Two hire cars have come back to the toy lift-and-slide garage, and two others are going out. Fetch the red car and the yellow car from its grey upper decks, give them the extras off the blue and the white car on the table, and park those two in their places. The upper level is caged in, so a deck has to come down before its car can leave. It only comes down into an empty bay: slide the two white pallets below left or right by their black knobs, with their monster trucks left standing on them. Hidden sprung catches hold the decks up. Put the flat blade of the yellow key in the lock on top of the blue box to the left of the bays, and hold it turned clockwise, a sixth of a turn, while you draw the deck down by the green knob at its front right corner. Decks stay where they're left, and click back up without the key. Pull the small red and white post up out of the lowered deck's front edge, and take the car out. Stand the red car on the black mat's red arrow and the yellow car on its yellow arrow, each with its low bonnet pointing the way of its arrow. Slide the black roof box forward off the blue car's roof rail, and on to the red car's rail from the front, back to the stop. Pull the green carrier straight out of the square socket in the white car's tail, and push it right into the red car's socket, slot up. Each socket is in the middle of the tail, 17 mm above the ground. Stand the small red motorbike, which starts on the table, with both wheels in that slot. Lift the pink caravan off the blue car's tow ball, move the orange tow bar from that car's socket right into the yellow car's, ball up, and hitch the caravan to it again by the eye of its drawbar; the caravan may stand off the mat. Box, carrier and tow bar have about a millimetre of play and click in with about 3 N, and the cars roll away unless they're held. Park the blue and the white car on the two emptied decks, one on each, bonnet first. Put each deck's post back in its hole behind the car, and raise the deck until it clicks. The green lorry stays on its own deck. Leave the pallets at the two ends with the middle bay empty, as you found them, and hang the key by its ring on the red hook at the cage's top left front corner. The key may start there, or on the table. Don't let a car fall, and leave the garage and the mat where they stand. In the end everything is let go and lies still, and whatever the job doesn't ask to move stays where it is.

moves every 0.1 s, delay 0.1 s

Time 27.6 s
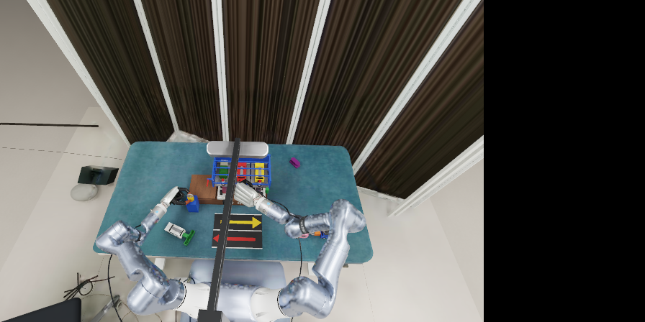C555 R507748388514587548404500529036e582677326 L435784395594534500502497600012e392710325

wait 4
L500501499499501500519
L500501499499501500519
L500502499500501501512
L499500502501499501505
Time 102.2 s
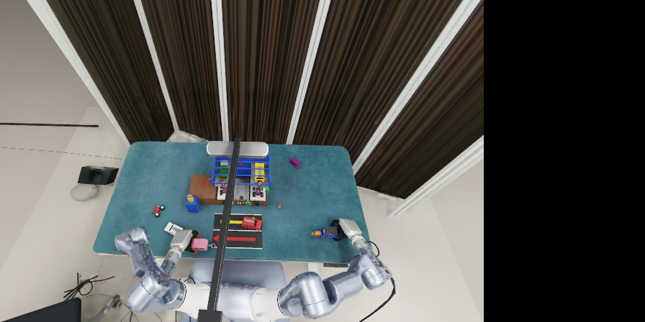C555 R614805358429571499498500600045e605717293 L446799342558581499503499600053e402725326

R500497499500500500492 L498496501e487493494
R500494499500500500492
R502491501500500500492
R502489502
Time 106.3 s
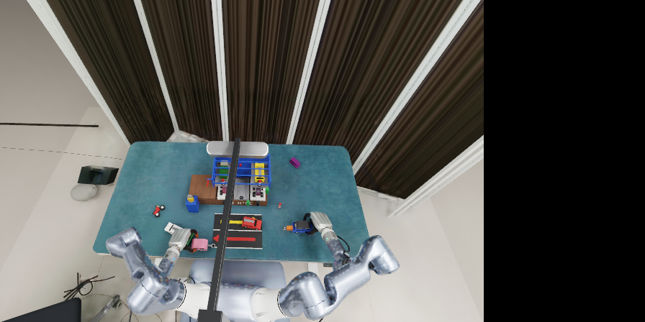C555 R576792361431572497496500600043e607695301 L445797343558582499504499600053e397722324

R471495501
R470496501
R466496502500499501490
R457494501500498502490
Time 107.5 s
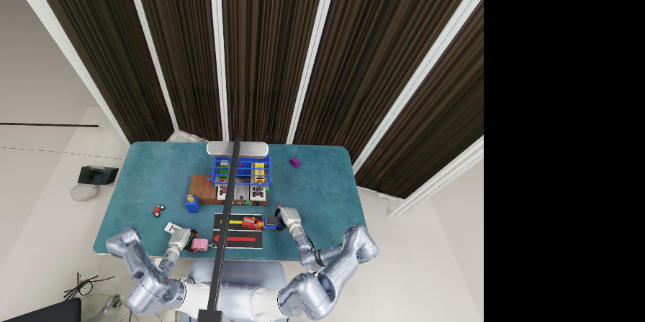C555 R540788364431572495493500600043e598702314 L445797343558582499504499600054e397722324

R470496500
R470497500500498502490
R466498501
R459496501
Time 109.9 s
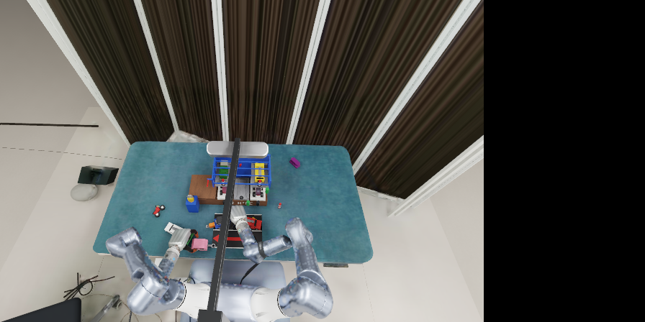C555 R481801371431571486479499598043e554725329 L445797343558582499504499600054e397722324

R496508499e493500501
R496508499500498500490e492499501
R497508499
R497507499
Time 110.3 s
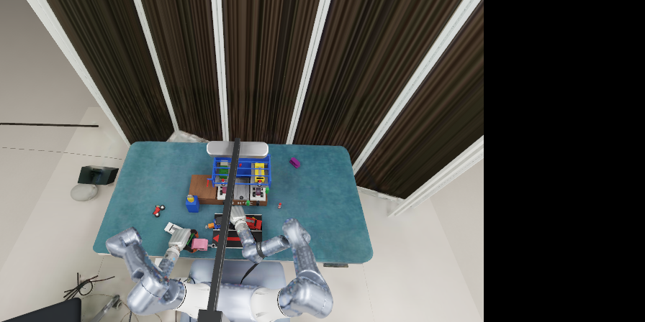C555 R480803371431571486478499598043e552726329 L445797343558582499504499600054e397722324

R497504498
R498502498
R499502498
R499502498
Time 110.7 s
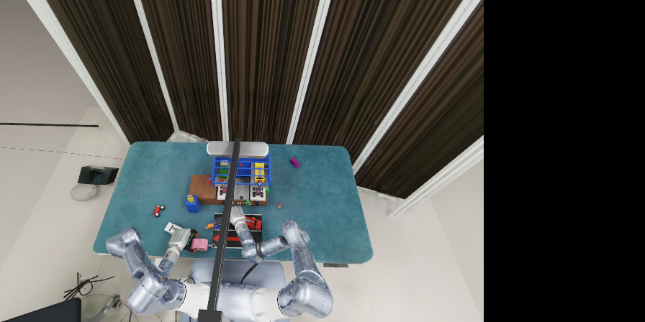C555 R479804371431571485478498597043e552726328 L445797343558582499504499600054e397722324

R499502498
R499502498
R499501498
R500501499
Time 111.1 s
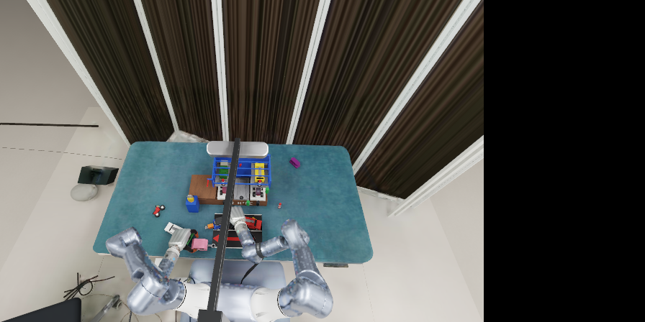C555 R479804371431571485477498597043e551727328 L445797343558582499504499600054e397722324

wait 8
R500501499499500499523 L501488510501499496500
R500501499499500499523 L502477519502498493500
R500500500500500500511 L502472524504498492500
R498496502 L511485526502497498500
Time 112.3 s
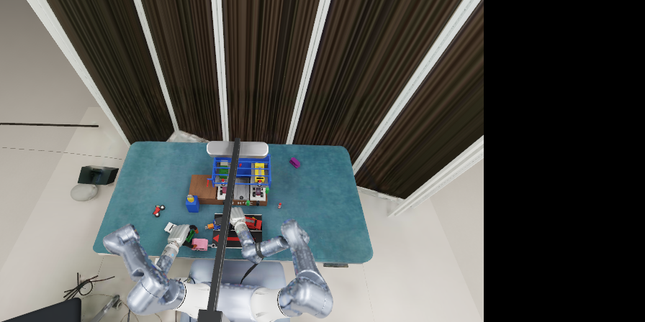C555 R480806370432572484477500597054e551726328 L446791348564577502501497600054e396718326

R499496502 L519498528501496504500
R499497502 L524502525500495503500
R503489504 L524506522498493505500
R508480505e507484509 L525508523497491507500
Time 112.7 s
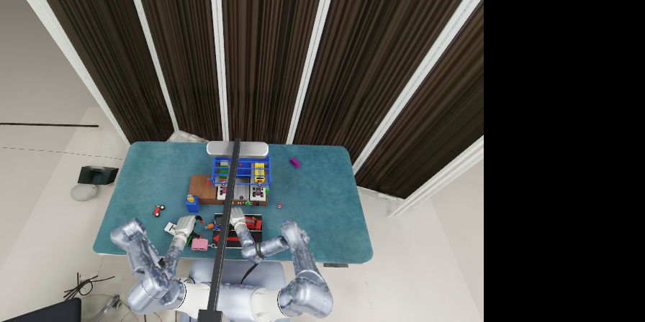C555 R479805370433572483476500597055e552726329 L453790358560580507495496600054e403717331

R510478507e508482509 L524508520496491505500
R508471503502501502500 L523512517497491505500
R506464498 L523517517497492505500
R505467500 L521515512497494503500e523516500
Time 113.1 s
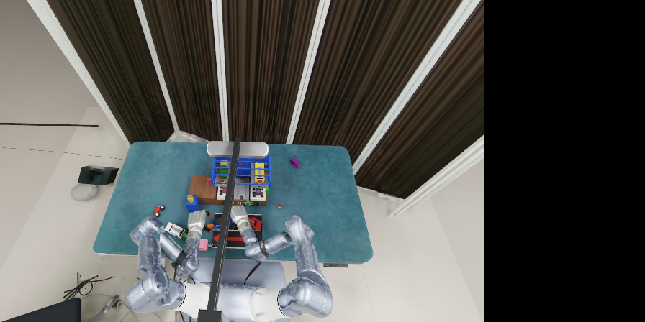C555 R483797369432571484477500597055e555720332 L462794366551585510483498598054e415722334

R503468498501500504500 L510507505498497501500e509510498
R501469495501500505500 L503502500
R501475497502501504500
R498494504501501503496
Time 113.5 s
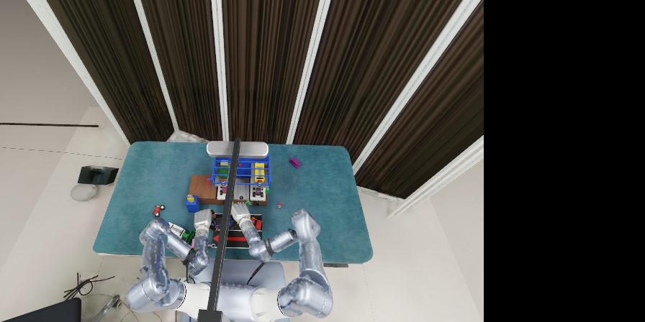C555 R484786367429569483476499597055e559714333 L467797368549586510479500598054e419725334

R497506508
R497510509
R496508507500501501500
R497506506
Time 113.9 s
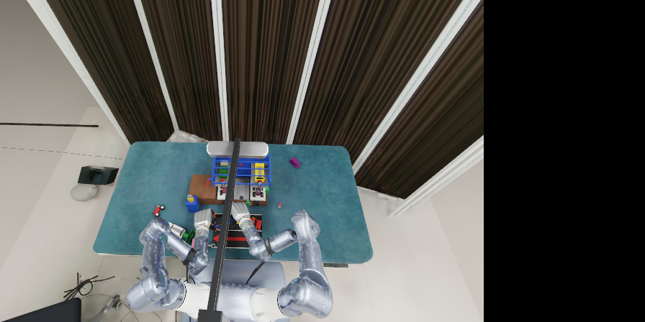C555 R483788369429568484476499597055e559715333 L466797368549586510479500598054e419725334

R497504505
R497503505500500501500
R497503505
R497503506500501501500
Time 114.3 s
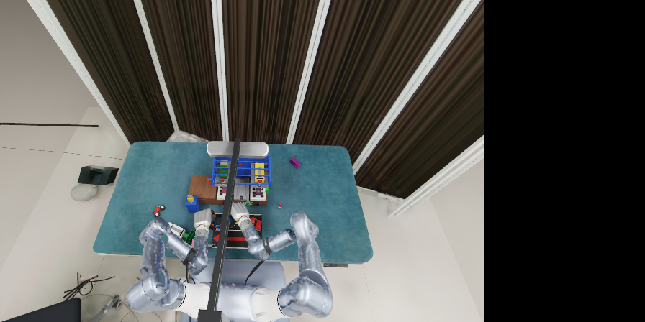C555 R482791370428568483476500597055e558717333 L466797368549587510479500598054e419725334

R498502504
R498499503
R498497502
R499497502
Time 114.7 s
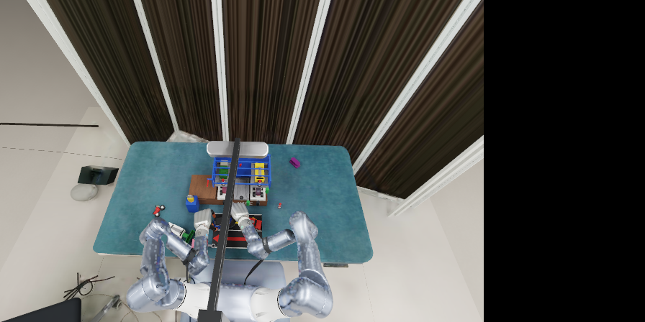C555 R482793370428568483477501597055e558717332 L466797368549587510479500598054e419725334

R499497502
R498497502
R498497502
R499496503
R499496503
R499496503
R499496503
R499496503
R499496503
R499497503
R500498502
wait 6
L502505501
L503508501500501500500
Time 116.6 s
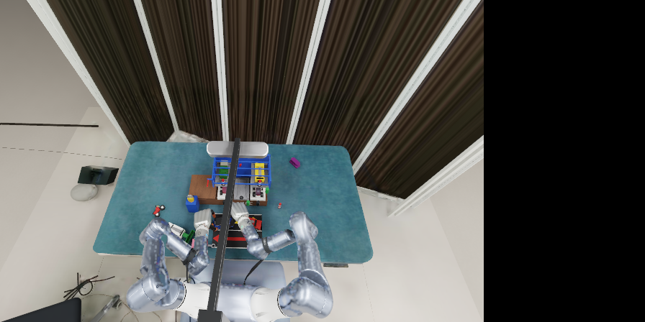C555 R482792371428567483477500597055e558717332 L466797368549587511479500598054e420726334

L505509500
L503507500500502500500
L503506499
L503506500
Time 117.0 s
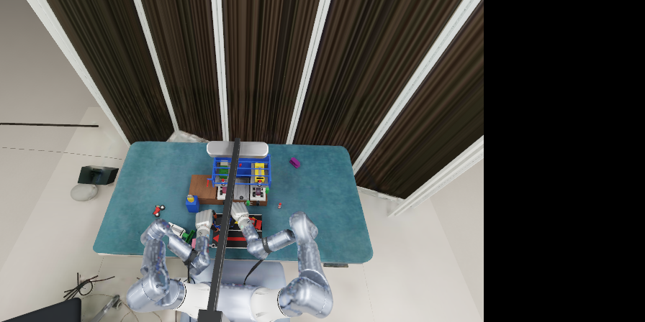C555 R482792371428567483477500597055e558717332 L468800369549587510480500598054e420727333

L503506500
L503505499500502500500
L502503499
L501502500500501500469
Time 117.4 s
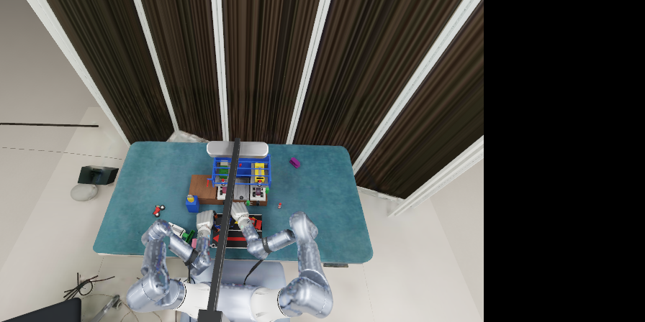C555 R482792371428567483477500597055e558717332 L468802369549587509481500598054e421728333

L501501500500500500469
L501500499500500500488
L501500499500500500491
L501501499500501500491
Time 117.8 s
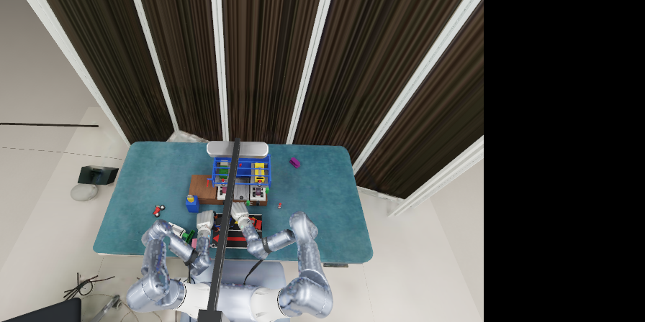C555 R482792371428567483477500597055e558717332 L469803369549587510481500598041e421728333

L501501499500501500491
L500500500
hold
hold
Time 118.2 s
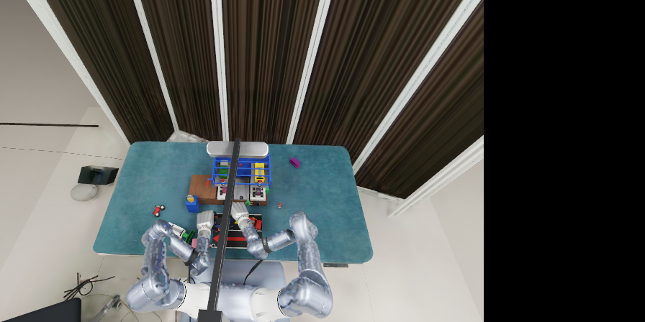C555 R482792371428567483477500597055e558717332 L469803369549587509482500598041e421728333

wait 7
R497505499
R495508499500502500500
R493510497
R493509497
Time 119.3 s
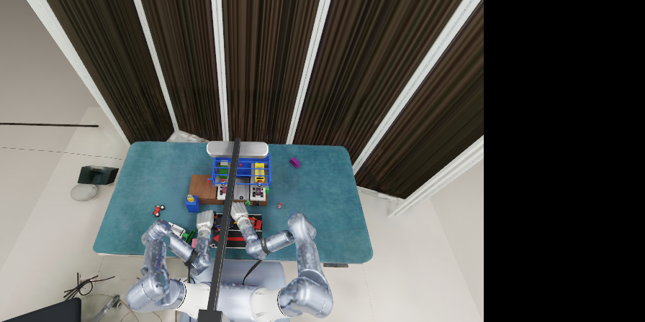C555 R481794371427567485479499598055e556719332 L469803369549587509482500598041e421728333

R496506498499501500500
R496506497
R495507497500501500500
R495507497
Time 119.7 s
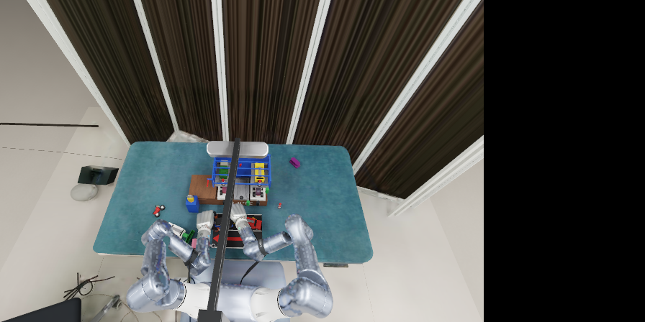C555 R479796371427567486480500598055e554721331 L469803369549587509482500598041e421728333

R496505497
R497504498499501500500
R498503498499501500466
R499502498500500500466
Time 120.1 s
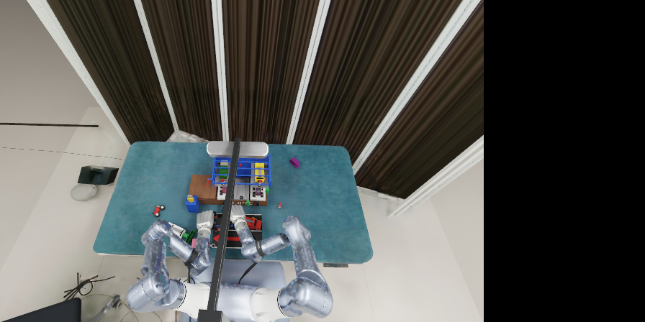C555 R478798371427567487482500598044e552723330 L469803369549587509482500598041e421728333

R499501499500499500491
R500501499500500500492
R500501499500500500492
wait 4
R502501500
R505501501
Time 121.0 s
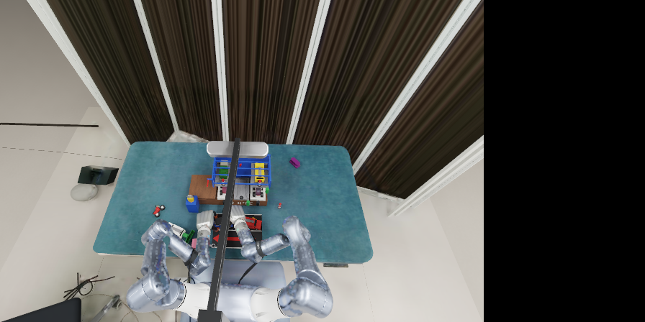C555 R478798371427567487481499598033e552723330 L468803369549587509482500598041e421728333

R509501501
R513500503
R517500504
R520500505
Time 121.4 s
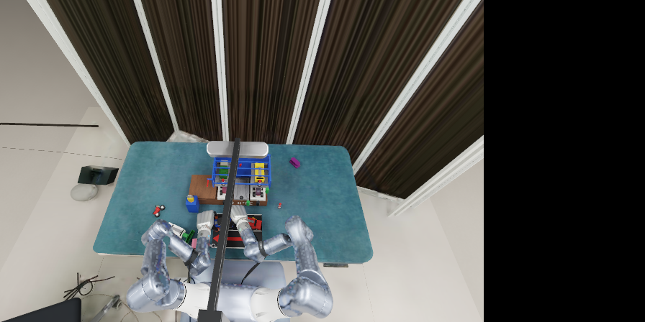C555 R481798371427567487481499598033e555722330 L469803369549587509482500598041e421728333

R520500505
R520500504
R520500504
R519500504
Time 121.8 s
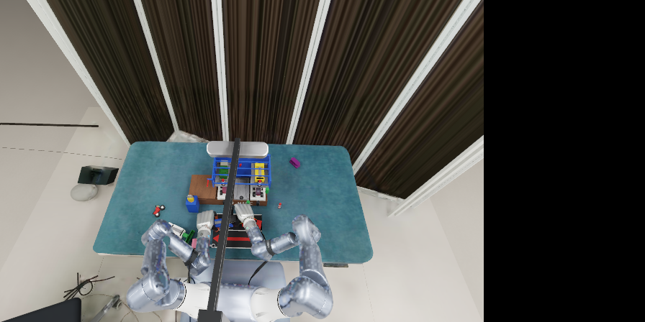C555 R489798373427567487482499598033e561720330 L469803369549587509482500598041e421728333

R512500502
R509498501
R509496501
R510495502
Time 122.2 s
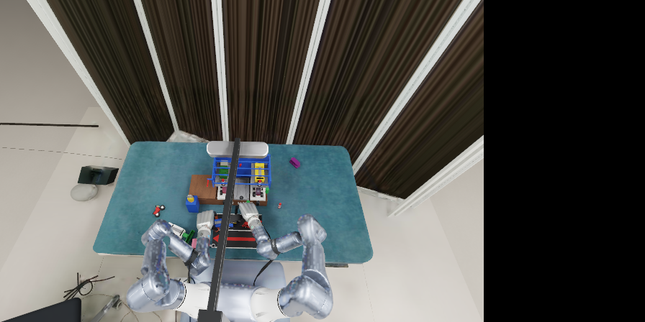C555 R494797374427567487482499598033e566719330 L469803369549587509482500598041e421728333

R506497501
R504497500
R505497500
R507497501
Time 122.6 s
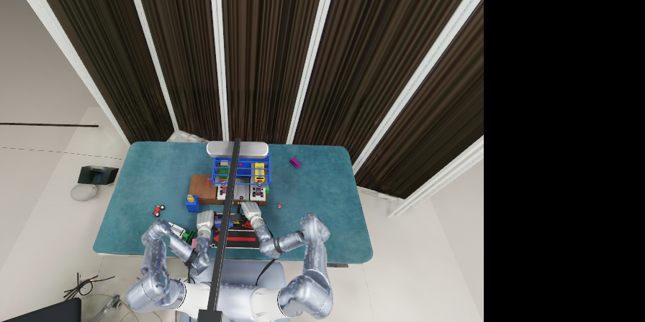C555 R497796374427567487482499598033e568717330 L469803369549587509482500598041e421728333

R507497501
R506497500
R504498500
hold
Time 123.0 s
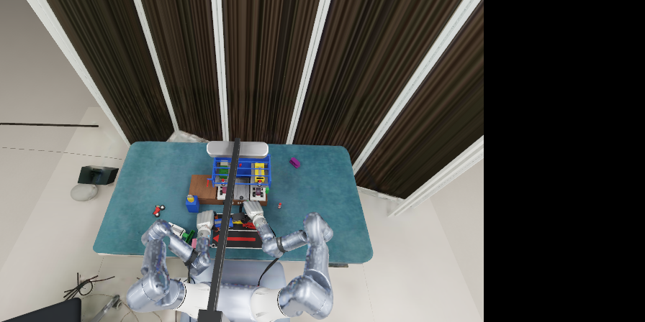C555 R499795375427567487482499598033e570715330 L469803369549587509482500598041e421728333

hold
hold
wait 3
R510493491 L500500500500500500522
R521487483 L500500500500500500522
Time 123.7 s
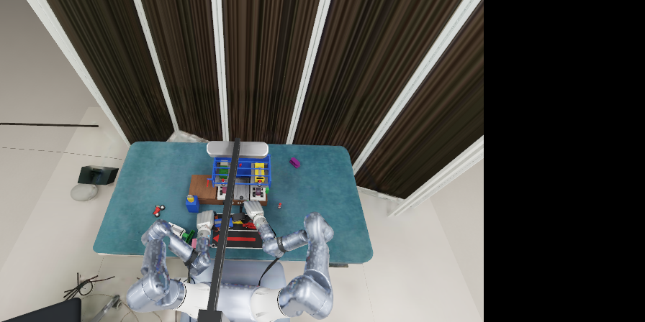C555 R500794374427567486481500598033e572714330 L469803369549587509482500598042e421728333

R527484481 L500500500500500500510
R517490489 L502499500500500500505
R517499487 L501499500
R523504481 L501499501
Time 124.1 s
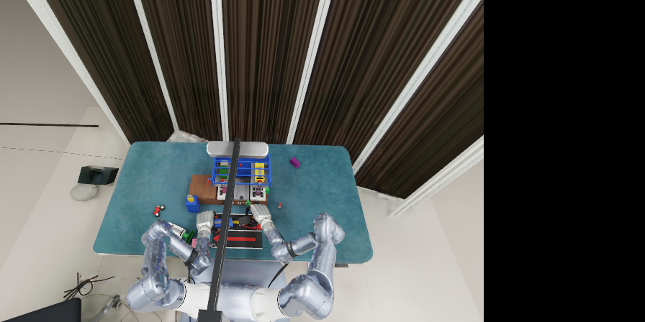C555 R508790367427566486481499598033e579711327 L468803369549587509482500598050e421728333

R529507477
R529508478 L499492500501500499507
R529510479 L496484499501500499507
R530511479 L494481500501500500506
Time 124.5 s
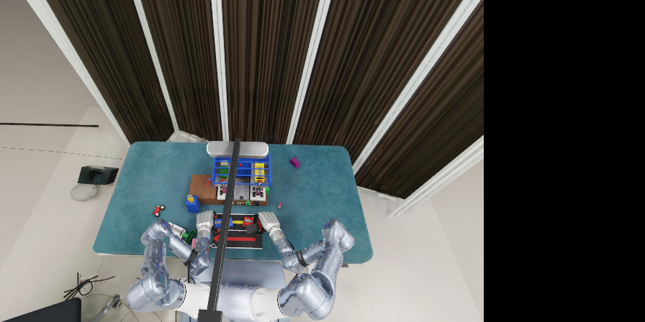C555 R518792358426566486481499598033e587713322 L468801368549587509482500598053e421727333

R519506488 L496488501
R507502497 L511488503500504500500
L526484504500509499500
L535487506500512499500
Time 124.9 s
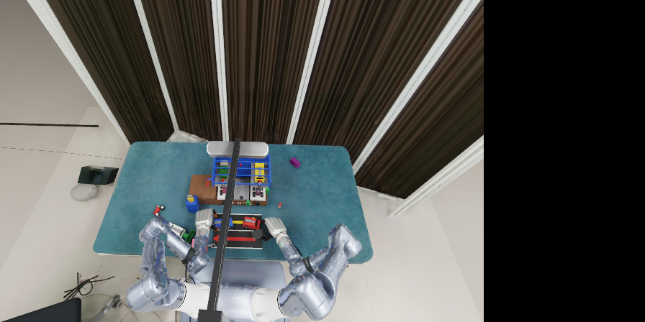C555 R524795353427567486481500598033e591714318 L470796369549587507486500599055e420723335

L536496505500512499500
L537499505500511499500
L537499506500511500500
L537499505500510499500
